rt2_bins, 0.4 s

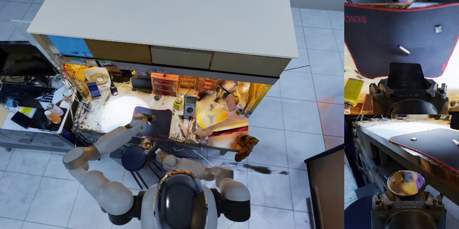R 420 219 -89, 61 62 -50, 71 -70 0, 71. L 576 179 85, 56 -10 -82, 18 98 0, 81. Camera 1 14 1351, 42 0 -91, -3 -100 -1

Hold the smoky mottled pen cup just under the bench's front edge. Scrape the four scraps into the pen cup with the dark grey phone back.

0 128 127 128 128 128 128 125 123 129 108 128 128 128 106
